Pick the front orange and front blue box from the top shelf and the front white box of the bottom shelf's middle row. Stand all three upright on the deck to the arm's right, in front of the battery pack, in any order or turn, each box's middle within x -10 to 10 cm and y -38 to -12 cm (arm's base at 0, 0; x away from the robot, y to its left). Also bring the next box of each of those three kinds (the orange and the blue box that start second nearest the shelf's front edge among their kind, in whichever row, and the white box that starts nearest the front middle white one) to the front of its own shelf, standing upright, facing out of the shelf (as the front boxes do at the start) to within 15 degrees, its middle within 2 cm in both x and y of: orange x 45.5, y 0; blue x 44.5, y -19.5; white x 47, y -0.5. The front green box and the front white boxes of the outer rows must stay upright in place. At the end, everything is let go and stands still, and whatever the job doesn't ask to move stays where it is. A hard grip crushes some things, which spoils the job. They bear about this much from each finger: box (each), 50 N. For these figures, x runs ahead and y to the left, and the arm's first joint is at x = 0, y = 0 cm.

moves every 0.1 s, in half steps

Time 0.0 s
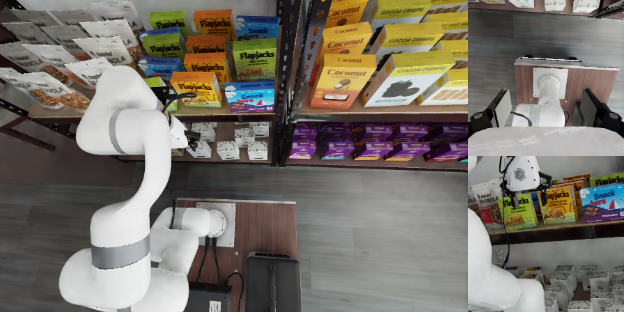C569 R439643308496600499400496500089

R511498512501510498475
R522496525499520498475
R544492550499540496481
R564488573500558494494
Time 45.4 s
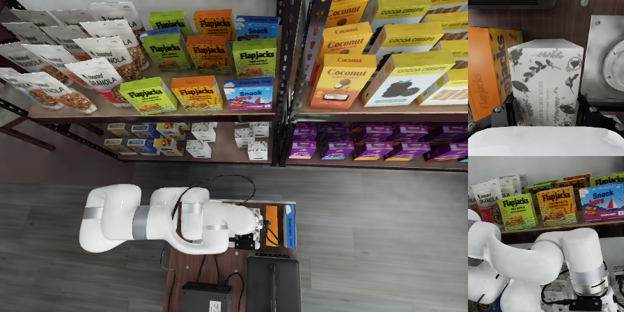C569 R488724255504600500600496496062

R500502500500500500525
R500500500500500500519
R500500500500500500506
hold
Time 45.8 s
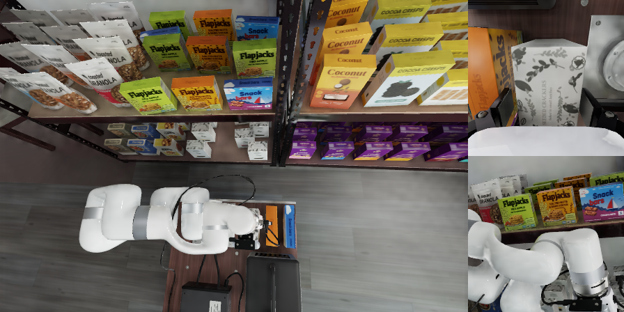C569 R488724255504600500600496496084

hold
R500480500
R498462501
R502444507498496499500
R502436513496492499500
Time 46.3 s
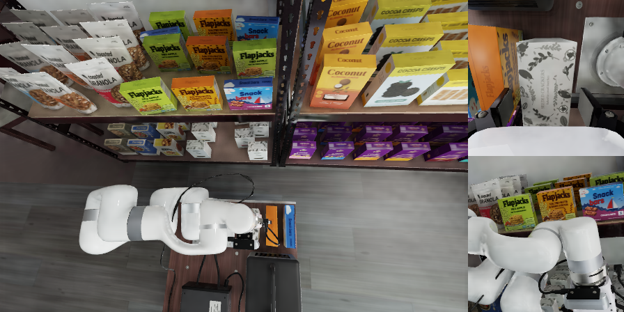C569 R487716256503600499600497498084

R502456538490480499500
R499478562484468499500
R492498573480462503500
R488508578480460503500
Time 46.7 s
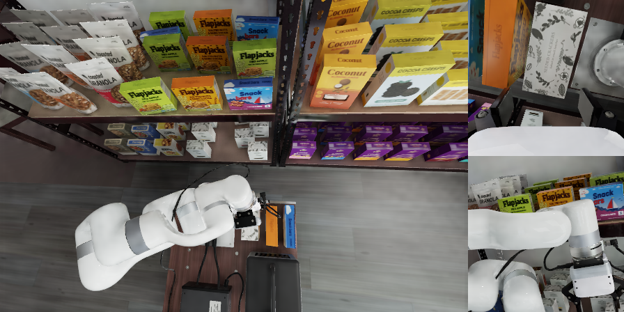C569 R486712269505599488598498520084

R482528578477460502500
R476540576473460501500
R470554577470458498500
R468560576469458493500
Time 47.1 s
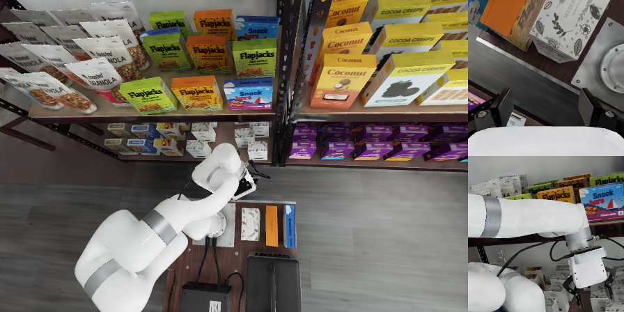C569 R483718284513596474590500543084

R464564569469458491500
R465562565471460485500
R466560561474462482500
R466560559474462480500
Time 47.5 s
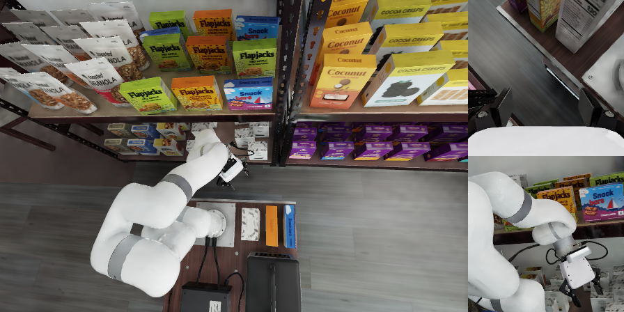C569 R476731301536586463572499569084

R467558557477464477500
R468560555480464476500
R469558556482464474500
R468560555483464472500
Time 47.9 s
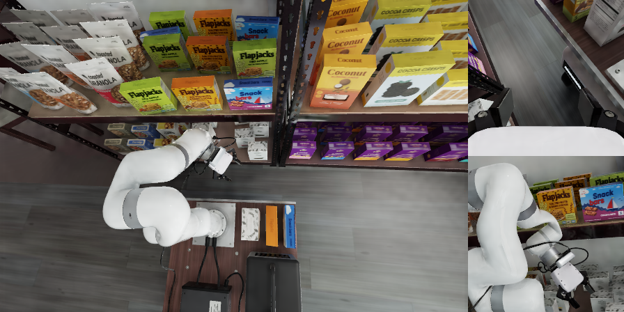C569 R469742314561572468551495586085

R468560553486466469500
R471560552488466468500
R469562556491466466500
R469562556491466466500
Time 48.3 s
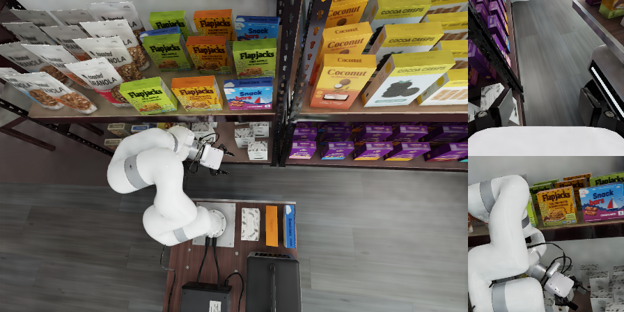C569 R463753328583553483527489596085

R471564558491468466500
R474564561493474467500
R474564569494480469500
R474566576494484471500
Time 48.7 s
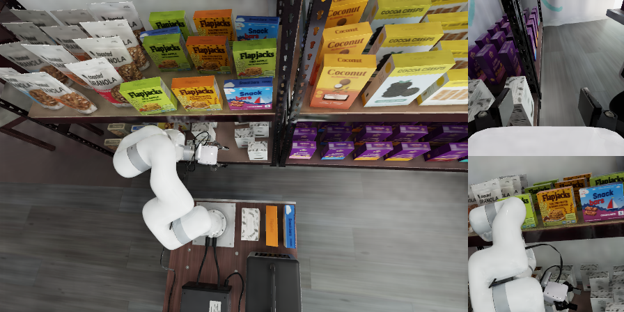C569 R457763343595531497506489599085

R476568583494490477500
R479568588493496481500
R481562588496502486500
R482560586498504491500
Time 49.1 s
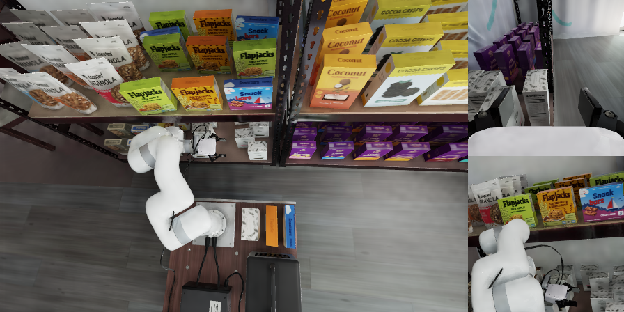C569 R452775362598519498503492600085

R485556583499506496500
R487554582498506499500
R489548582498508508500
R491544581501508513500
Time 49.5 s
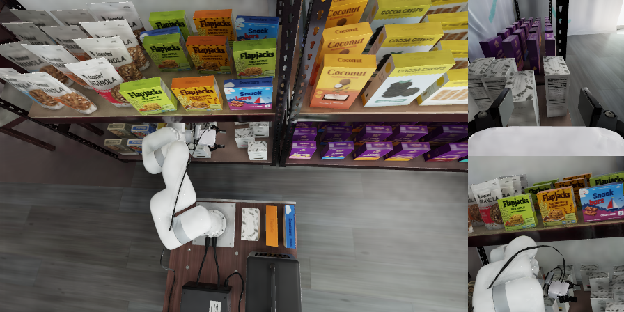C569 R449784380598521493508494599085

R493536581504508522500
R496534578502508528500
R501520563503508526500
R501516542505506520500
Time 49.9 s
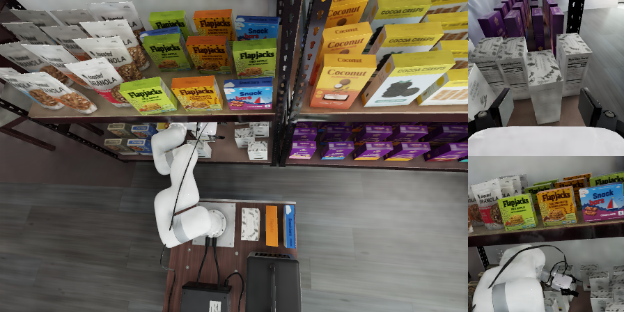C569 R448789394592538488515495599085

R501506519501502511500
R500502506
hold
hold
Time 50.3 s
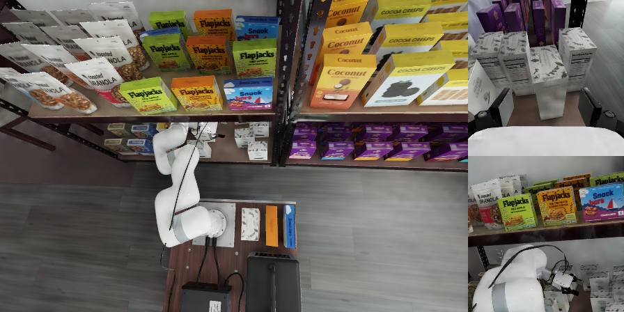C569 R449790396590541488515495599085

hold
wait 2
R509504498
R520508497
R535514493
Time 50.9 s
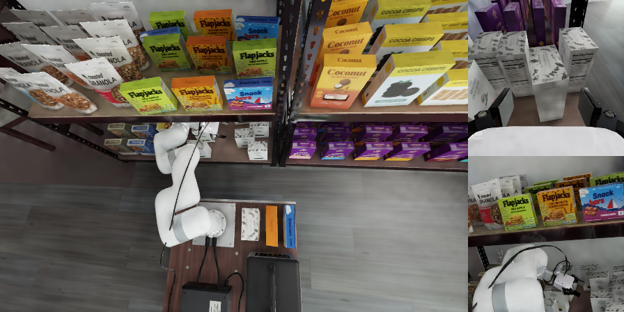C569 R450791395590541488515495599085

R541518493498500499500
R546518490496500499500
R546520490496500501500
R546522490
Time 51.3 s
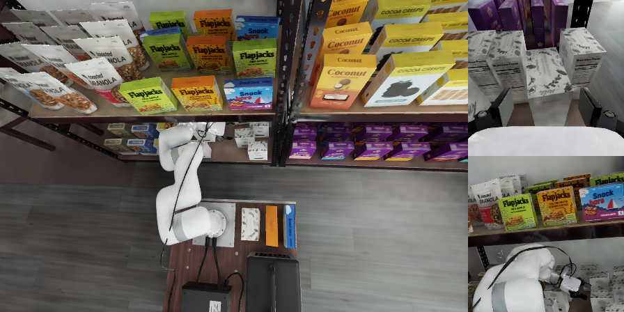C569 R461795394590541487515497599085

R546520492498500499500
R546520490496500499500
R546522490
R533516493
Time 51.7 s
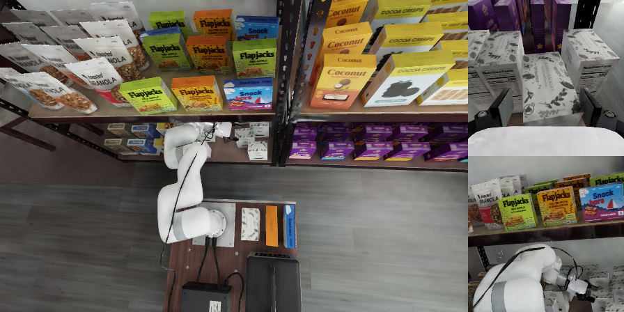C569 R470799392590541487515499599085

R523512494498502501500
R515506498498500501460
R515504500500500500460
R508502500500500500460
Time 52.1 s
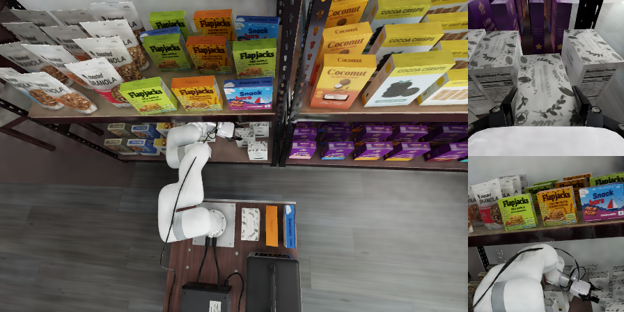C569 R473800392590541486515500599066

R504502501500500500460
R500502500500500500460
R501502498500500500460
R493496496499500498460
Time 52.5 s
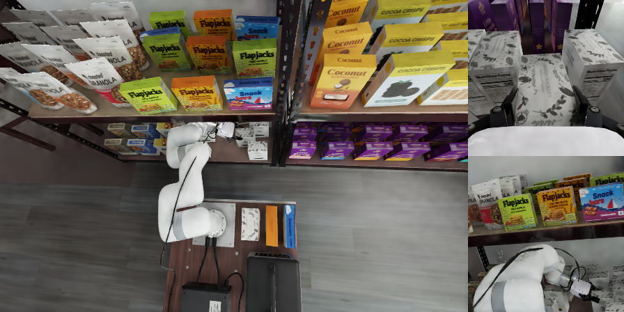C569 R473800392590541486515500599064

R483490493499500496490
R474486495500498494490
R473482499500498492490
R483488501
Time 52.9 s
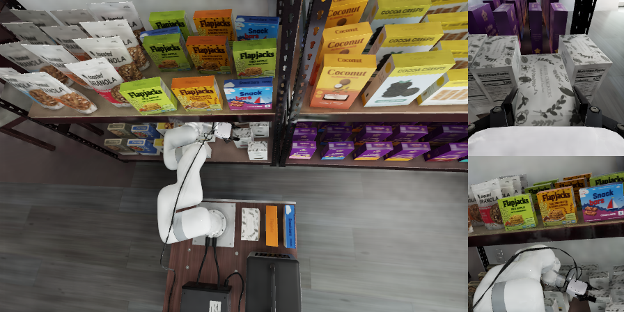C569 R469798391592536486515500599064

R495498503
hold
hold
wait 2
R482490499501500496505
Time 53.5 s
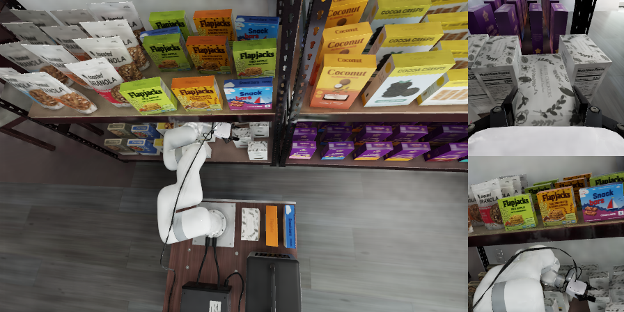C569 R468797390592535486515500599064

R466480496504498495500
R438482484504494495500
R423478470504492495500
R426494452501492502500
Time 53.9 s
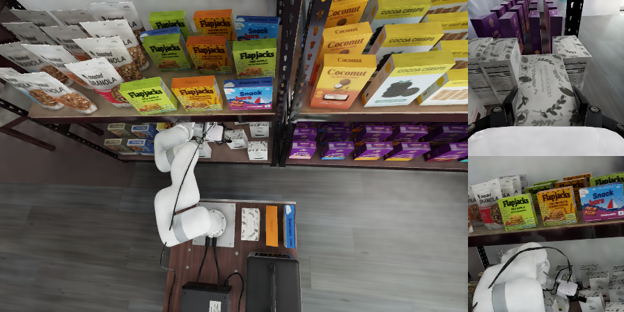C569 R457794387594532490512496599064

R441506437495494509500
R460512443495496509500
R473518455497496510500
R487520467498498508500
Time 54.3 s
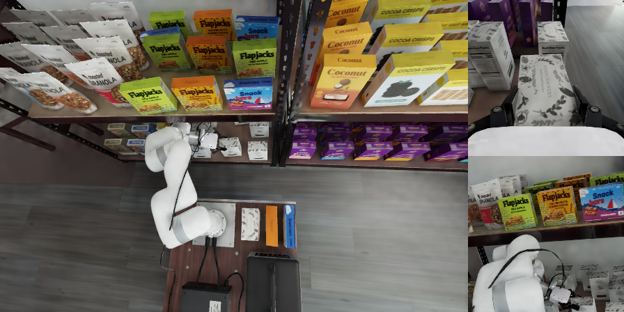C569 R448798374592539493508500600064

R490516476
R494510486499498502500
R495508490
R497504495
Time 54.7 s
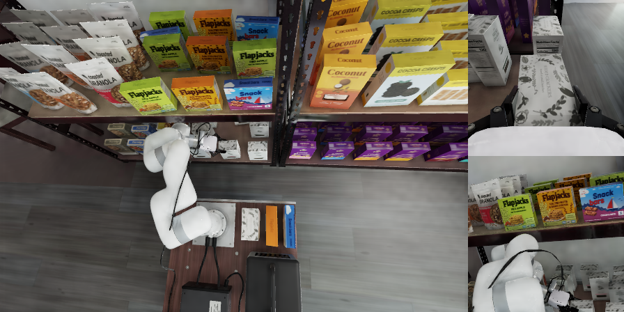C569 R446800372591541493507500600064

hold
hold
hold
R501502498500500500523
R501502498500500500523
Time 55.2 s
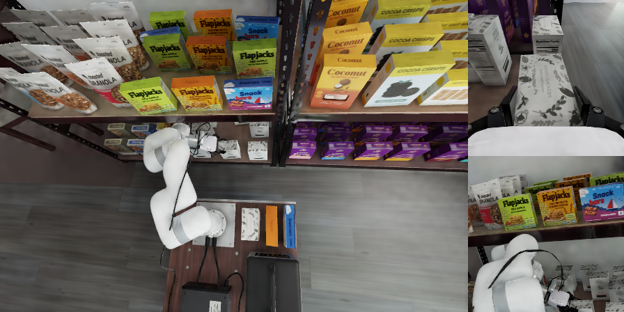C569 R446800372591541493507500600068

R501502498500500500517
R500500500500500500506
hold
hold
R485492502501500504500
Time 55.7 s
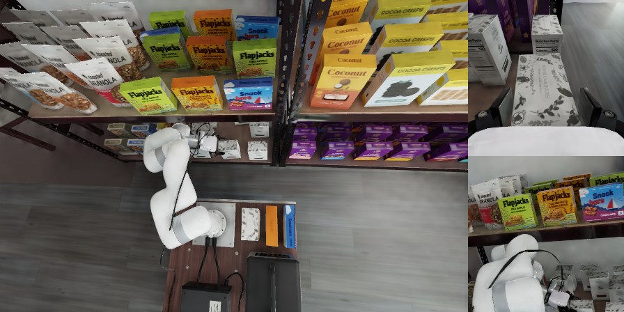C569 R446801371591541493507500600084

R472484502500500506500
R441466504502496509500
R416456501503494511500
R425456485503496503500
